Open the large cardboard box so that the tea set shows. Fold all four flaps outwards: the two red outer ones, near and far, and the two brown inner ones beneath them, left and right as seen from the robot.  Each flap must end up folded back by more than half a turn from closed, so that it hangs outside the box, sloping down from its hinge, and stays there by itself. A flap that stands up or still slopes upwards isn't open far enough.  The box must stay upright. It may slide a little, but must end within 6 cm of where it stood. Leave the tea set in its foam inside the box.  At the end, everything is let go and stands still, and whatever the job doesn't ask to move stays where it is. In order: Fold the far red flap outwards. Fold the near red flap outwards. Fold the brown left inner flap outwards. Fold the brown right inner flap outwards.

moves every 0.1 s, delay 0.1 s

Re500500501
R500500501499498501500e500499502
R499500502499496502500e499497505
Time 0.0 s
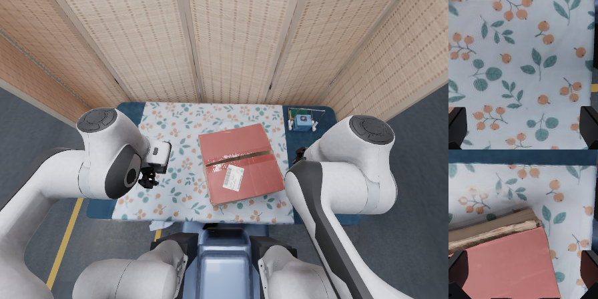C568 R563650281502600500496500400085e557567163 L438654286499600497493497400085e433566171

R499500504498493503500e499496509
R498501505497490504500e498493514
R498501507495488506500e497491520
R498502509494486508500e497489526
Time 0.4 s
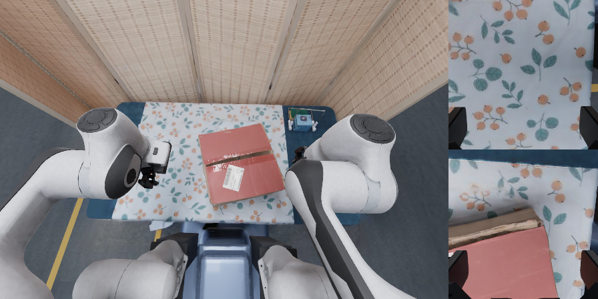C568 R563650282501600500504500400085e557566165 L438654286499600497493497400085e433566171

R498503510493483509500e497487531
R498503511492481510500e497486535
R497503513492479512500e498486538
R497502514493478513500e498486541
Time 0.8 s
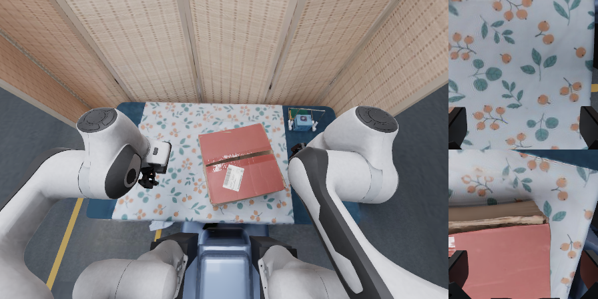C568 R562650285494600495522497403085e557564171 L438654286499600497493497400085e433566171

R497502516494476515500e499487543
R498503518494475516500e500488545
R498503519495474517500e502489548
R498504521497473518500e503490550
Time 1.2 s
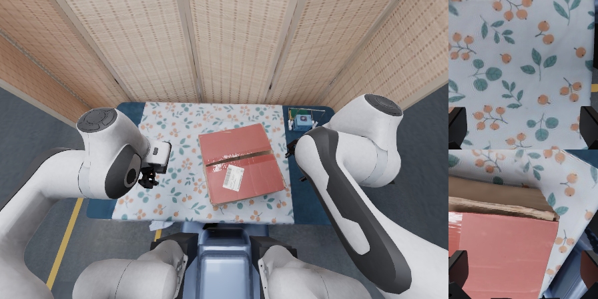C568 R561651290484598490545499411085e556561180 L438654286499600497493497400085e433566171

R497504523498473519500e505492551
R498505524500473520500e506494552
R498505525501472520500e508495552
R499505526503472521500e509497553
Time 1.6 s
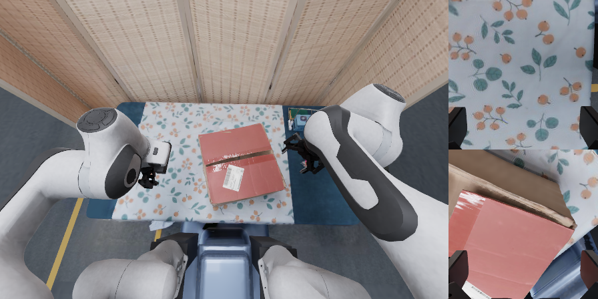C568 R561652296471595486567509426085e558559192 L438654286499600497493497400085e433566171

R499506527504473522500e511499553
R500506528506473522500e512501553
R501506529507474522500e513503552
R502506529509475522500e515505551
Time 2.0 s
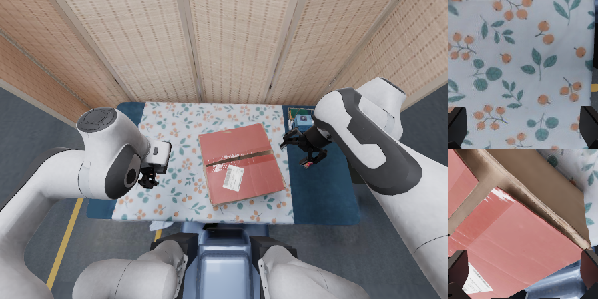C568 R561654303458589483580528448085e560559203 L438654286499600497493497400085e433566171

R503507529510476522500e515507549
R503507528511477522500e516508547
R504507527512478521500e516510545
R504507526513480521500e517511542
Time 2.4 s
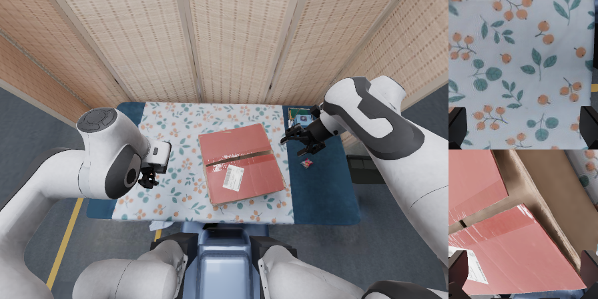C568 R562656311446582483583548471085e564560214 L438654286499600497493497400085e433566171

R505506525513482519500e517512539
R505506524513483518500e516512536
R505505522512485517500e516512533
R503505520512486516500e515512531
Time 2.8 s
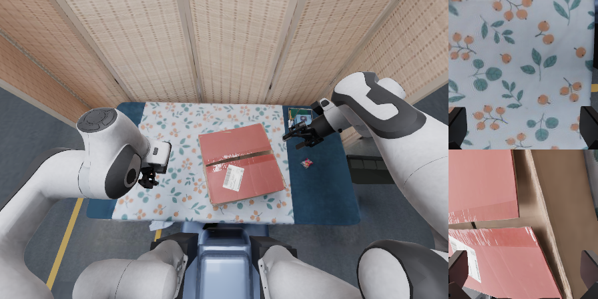C568 R565658317437576484577563493085e567563223 L438654286499600497493497400085e433566171

R502504519511488514500e514512528
R502504516510489513500e513511524
R501502514508491511500e511510521
R501501511506493510500e510509517
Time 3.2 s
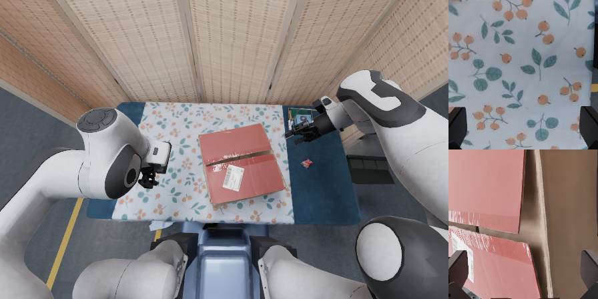C568 R566660321431571486571570508085e570565228 L438654286499600497493497400085e433566171

R500500508504495508500e508507513
R499499505502497506500e506505510
R498499503501498505500
R497498502501498504500
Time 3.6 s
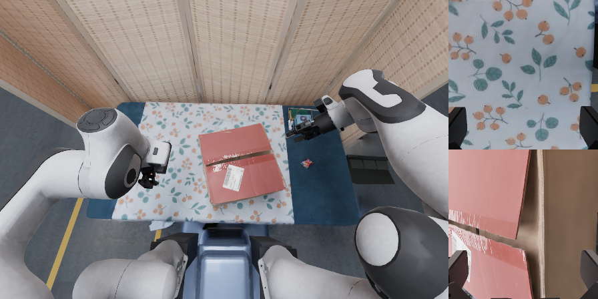C568 R567661323429569486568572512085e571566231 L438654286499600497493497400085e433566171

R497498502500498504500
R497498502500498504500
R497499502500499504500
R497499501500499504500
R498499501500499504500
R498499501500499504500
R498499501500499504500
R498499501500499504500
R498499501500499504500
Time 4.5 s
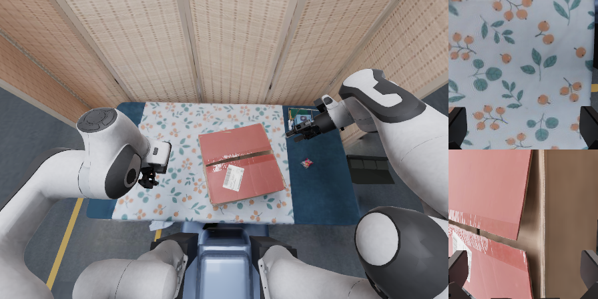C568 R566660323429569486568573513085e572566231 L438654286499600497493497400085e433566171

R498500501500499503500
hold
hold
hold
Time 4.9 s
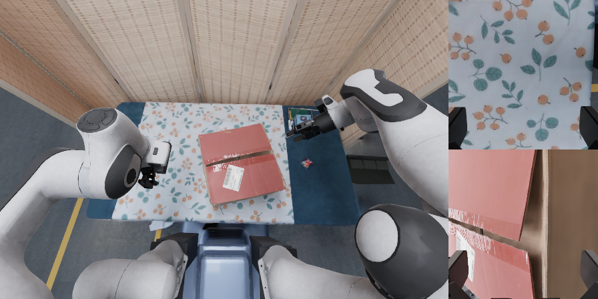C568 R566660323427567486566574513085e572566231 L438654286499600497493497400085e433566171

hold
hold
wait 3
R489510497500500500460
R478519494500500500460
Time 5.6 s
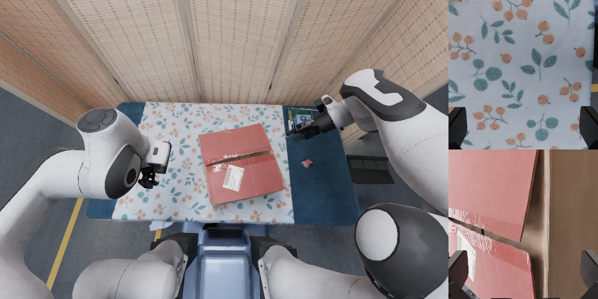C568 R566660323427567486565574513081e572567232 L438654286499600497493497400085e433566171

R478520494500500500461
R472527492500500499471
R469531491501501498481
R475526492502501497491
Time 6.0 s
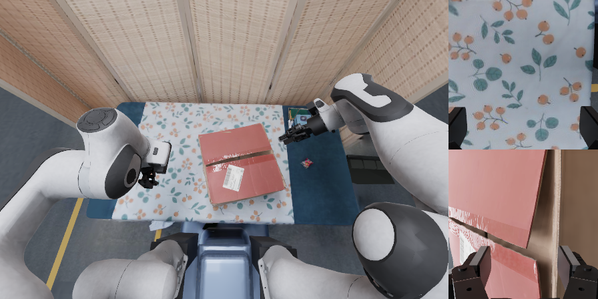C568 R558665322426565483563576513042e571567233 L438654286499600497493497400085e433566171

R474525491502502497500
R474522491502502497500
R472518491502502497500
R471514490502502497500
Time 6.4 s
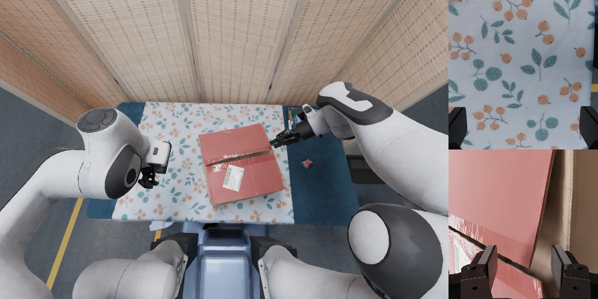C568 R550671320425564483563577513042e570567233 L438654286499600497493497400085e433566171

R475502492502502496500
R480490493502502496500
R487475497502503496500
R491464501502503496500
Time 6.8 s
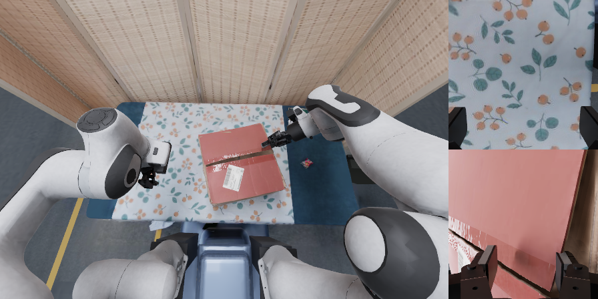C568 R543671320425564482562577514042e568566232 L438654286499600497493497400085e433566171

R491460510502503496500
R489458518501503496500
R489466518500502497500
R488468521500502497500 L513499505497495499460
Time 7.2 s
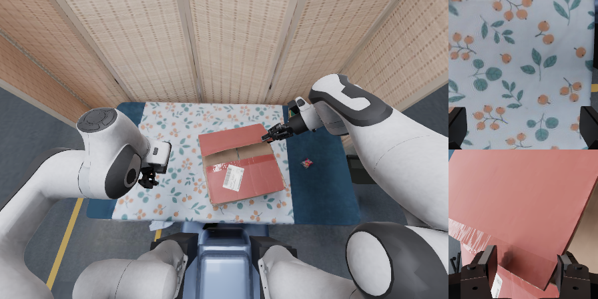C568 R541659325426566486564575516042e566564228 L438654286499600497493497400085e433566171

R488469524501502497500 L526497510493491498460
R489470525501502497500 L535497513491488497460
R488472531502502497500 L544497516488487496469
R487474536502501497500 L547498517486485495479
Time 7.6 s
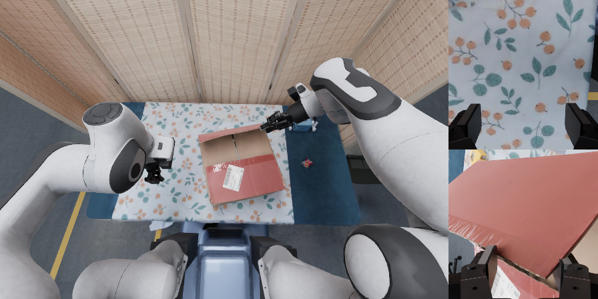C568 R539650332427568489566573519042e565565229 L444653289501600493503493400055e434564176

R487479537502501497500 L546499517486486495488
R486485542501501497500 L546499518485485495500
R486490545501501496500 L547500518485485495500
R488494545501502496500 L545499517485485495500
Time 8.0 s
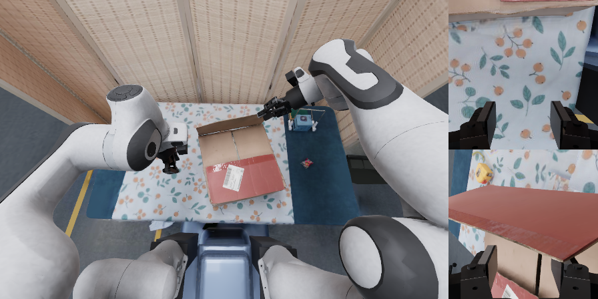C568 R535643343428569492566572522042e565567234 L456652293508598483516482403043e435560189

R488500548502502496500 L546500517485485495500
R488506551502502495500 L547500517485485495500
R489509551503502494500 L545500517486485495500
R489515552503502493500 L546501517486485495500
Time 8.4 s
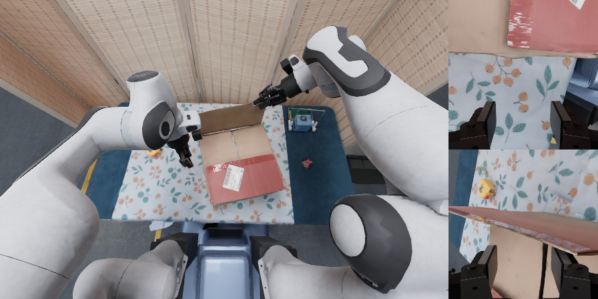C568 R531642355428569494566571524042e566571242 L468652298515595474529470409043e437559201

R489520552504502493500 L547502517486485495500
R490522550504503493500 L545503516486486496500
R490527548504503493500 L546506516486486496500
R491530544504503493500 L544508516486486496500
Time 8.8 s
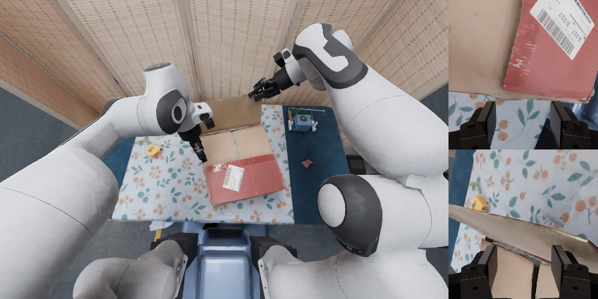C568 R528647367429570497567569526042e566578251 L480653302524591467540460418043e438559212

R491529540504503493500 L541509514486487496500
R493524533503502493500 L532507511489490496500
R495516527502502493500 L526509509490491497500
R497509523502502494500 L521510506491492497500
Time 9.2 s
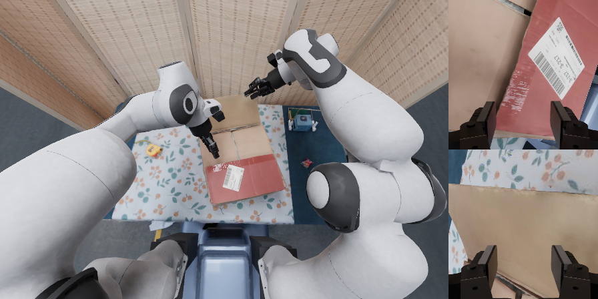C568 R526655375430571498568568528042e566584258 L489656306531587461547451427043e439560221

R498504520502503494500 L518511504492492497500
R498503517502503494500 L517511503493493498500
R498503515501503494500 L515510504494494498500
R497504514501503494500 L514509504495495498500
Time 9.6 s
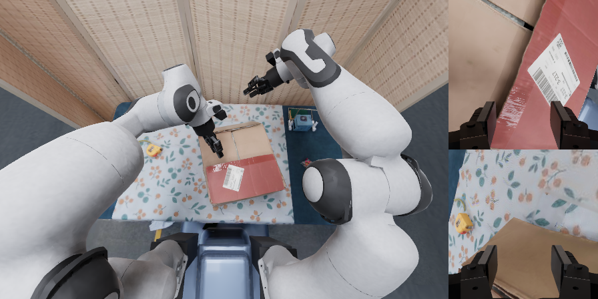C568 R525655379430571499568567528042e566587261 L492659306534584458551446433043e440562226

R497504513501503494500 L514508505495495498500
R497505513501502494500 L514509505496495498500
R497505513501502494500 L514509505496495498500
R498504511501502494500 L512507505497496498500
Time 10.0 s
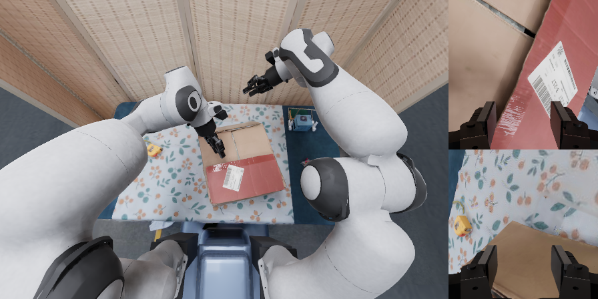C568 R525656380430572500569567529042e566588262 L494661307537582456552443437043e440562228

R498503509501503494500 L511505505498497499500
R499503508501503494500 L509503504499497499500
R499502507501503494500 L509502504
R499502507501503494500 L508502503
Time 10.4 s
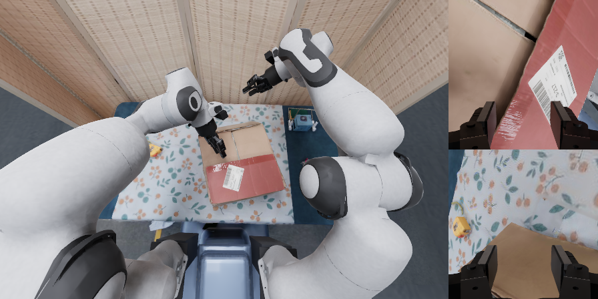C568 R525656381430572500569567529042e565589262 L495662307538581456553442438043e440563230

R499502507500503494500 L508502503
R499502506500503494500 L508502503
R499503506500503494500 L508502503
R498503506501502495500 L508502503
R498503506501502495500 L507502503
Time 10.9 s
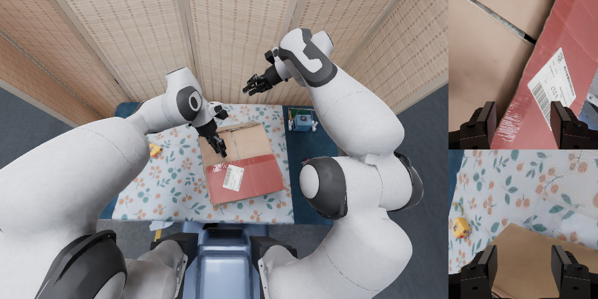C568 R525656381430572500569567528042e565589262 L496662308539581456553442439043e440563230

R498503506501502495500 L505502502
R498503506501502495500 L502501501
R498503506501502495500
R498502506501502495500
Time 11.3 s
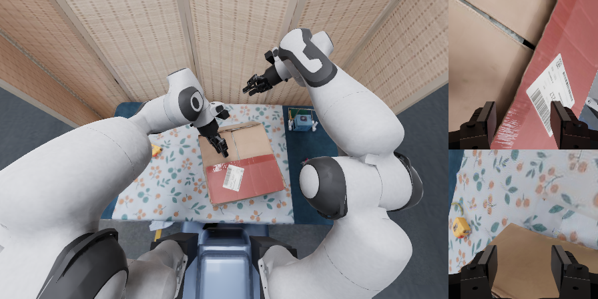C568 R525656381431572500569566529042e565589263 L497663308539581456554441439043e441563230

R498502506500502495500
R499501504500502496500
R500501504500502497500
R502501503
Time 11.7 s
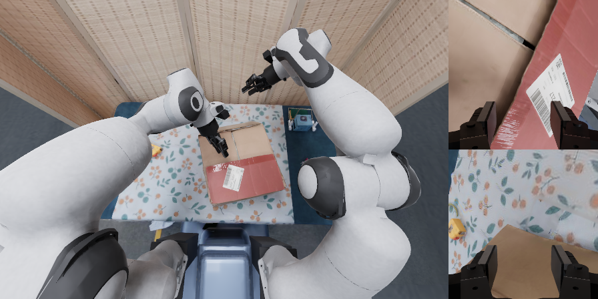C568 R524656382432574501571565528042e565589263 L497663308539581456554441439043e441563230

R502501503
R502501502
R502501502
R502501502
R502501502
R502501502
R501501502
hold
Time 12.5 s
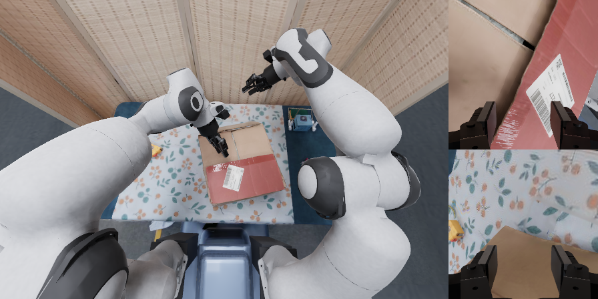C568 R525656382433575502572564527042e565589263 L497662308539581456554441439043e441563230

hold
hold
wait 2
L504513495
L507527489
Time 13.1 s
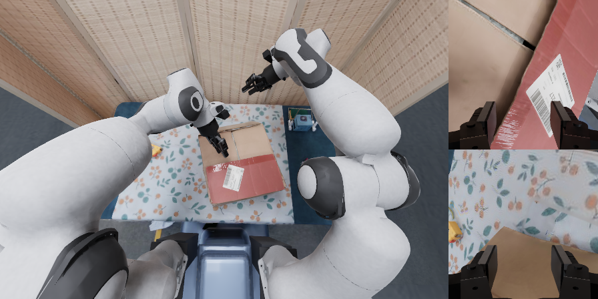C568 R525656383434575502572563527042e564589263 L497663308539581456554441440043e441563231

L508531486
L511533479
L512530475
L512521472
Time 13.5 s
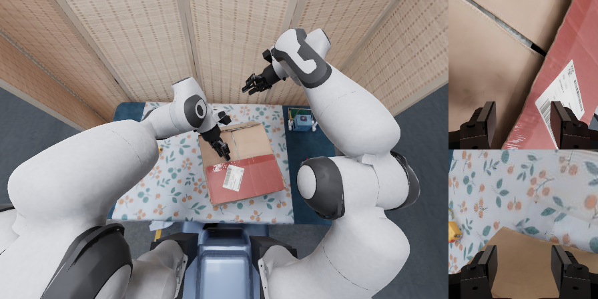C568 R525656383434575502573563527042e564589263 L500672305540580456555441441043e442564232

L511513471
L507501473502502500500
L503492475503502500500
L501478477503502500500
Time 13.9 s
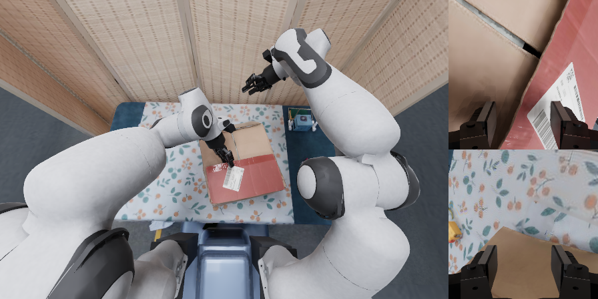C568 R525656383434575502573563527042e564589263 L503675299539580455555440441043e442563230

L500468478
L500459473
L500454465
L501453460
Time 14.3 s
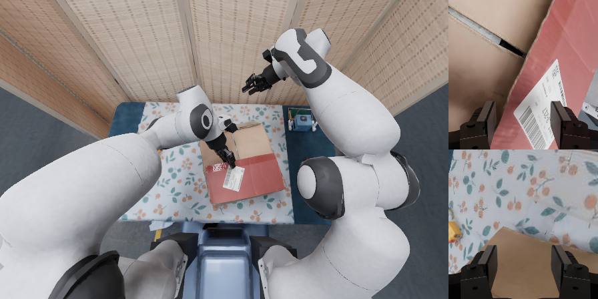C568 R525656383434575502573563527042e564589263 L504665297540581457554441440043e442561223

L500466464
R497497487499500499500 L500469460501501502500
R494493474497500498500 L500471457501501503500
R493491464496500497500 L500471454501501503500
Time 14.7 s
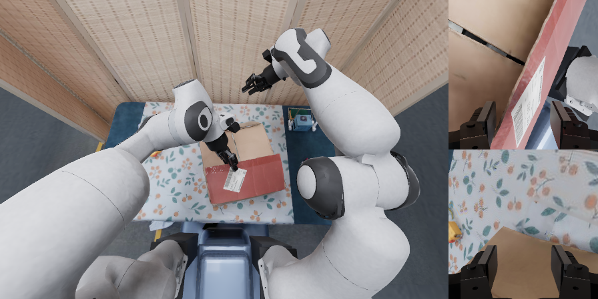C568 R524656382434575501573563527042e564588261 L506655290539582458554442439043e440559212

R491495453496500495500 L500472449502501503500
R491500446495500495500 L500473445502500503500
R491506444495500495500 L500477444502500503500
R491512442495500495500 L500483441502500504500
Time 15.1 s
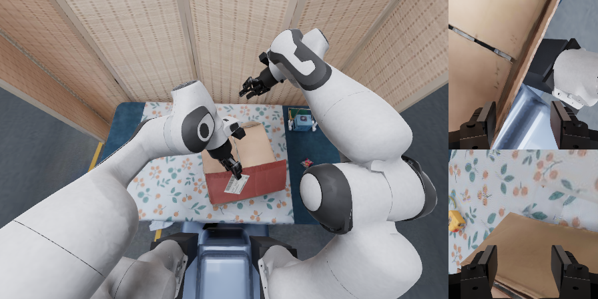C568 R520655372437577498575562525042e562581256 L508646279537583459555445437043e438559200

R492516442496501494500 L500488439503500504500
R492517444496501494500 L499492440503500504500
R490520445496501494500 L499499439503500504500
R489522446496501494500 L498504439503500504500
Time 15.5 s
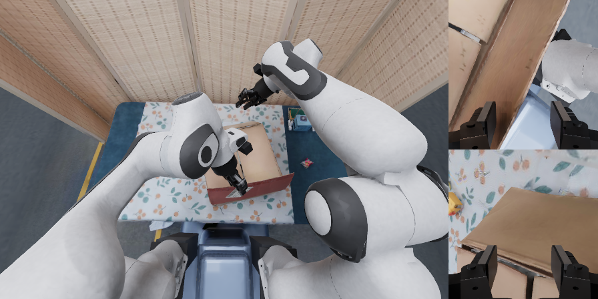C568 R516659359440580494577559522042e560575248 L510642265535585461556448436043e435561186

R489522449496501495500 L498507441502500503500
R486527454496500495500 L498514442503500503500
R484531459496500495500 L497519444503500503500
R483532464496500495500 L497522447503500504500
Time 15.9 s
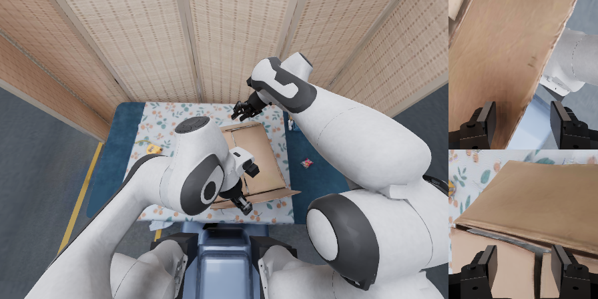C568 R511666349444582490580557520042e557572243 L512643250533586462557450435043e431565174

R487529472497501496500 L496526453504499504500
R492523480498501497500 L496528461505499503500
R497517486 L496528468505498502500
R500513490 L495526474504498502500
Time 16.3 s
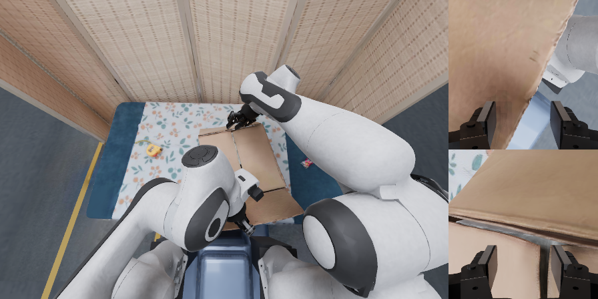C568 R507673344446584488582555518042e556571243 L514649238531588463558452434043e428569165

R500511491 L494523479504499502500
R500509492 L494517485504499502500
R499509492 L495513487503499501500
R498510493 L496511488503499501500
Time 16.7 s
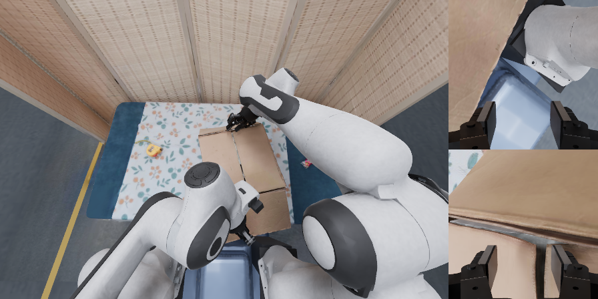C568 R507675343447584489582555517042e555571243 L514653234530589464558454433043e426572162

R498510493 L496510487503499501500
R497511493 L496510487503499502500
R497511493 L496510486503499502500
R497511494 L496510486503499501500
